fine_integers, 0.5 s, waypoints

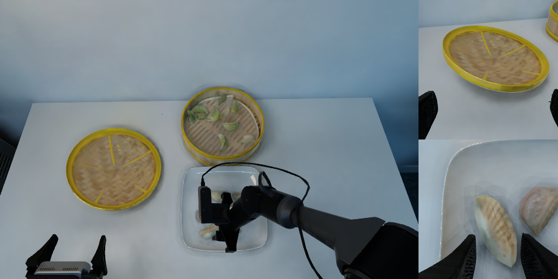R 207 -21 27, -11 39 -91, 99 1 -12, 39. L 174 288 149, 93 -3 -36, -5 -100 -6, 99. Camera 88 -1 773, 46 -1 -89, -4 -100 0
20735,-2111,2734,-19695,-19352,-2797,3948,17358,28774,14856,-25777,1177,-17616,9940

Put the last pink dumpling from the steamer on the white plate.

23320,-5140,10444,-20249,-20346,-2776,4014,17361,28764,14855,-25786,1166,-17623,9940
